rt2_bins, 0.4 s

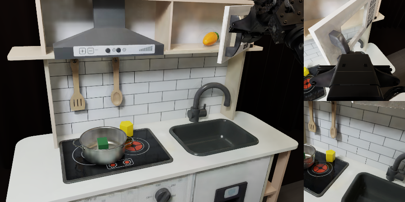R 224 -87 327, 78 -41 -47, -46 -89 0, 0. Camera -199 332 394, 84 -39 -37, -41 -91 4

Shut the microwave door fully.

0 185 157 126 129 129 157 255
